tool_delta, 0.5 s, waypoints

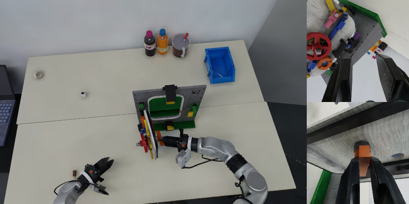R 16 833 248, -96 20 19, -12 -92 38, 11. L -194 905 191, 67 26 69, -68 60 43, 28. Camera 1017, -2 90 44, 100 2 0

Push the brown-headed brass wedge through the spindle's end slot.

R500500500500500500489 L508564431442539491499
